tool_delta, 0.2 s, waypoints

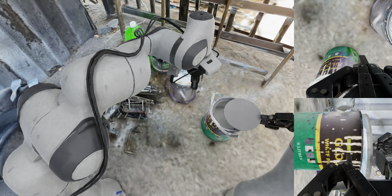R 420 759 303, -98 2 21, -2 -100 0, 46. L 137 667 435, 5 100 -8, 23 6 97, 0. Camera 935, -10 86 51, 99 12 0

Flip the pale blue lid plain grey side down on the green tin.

R490516513498498501499 L507489495501501500500
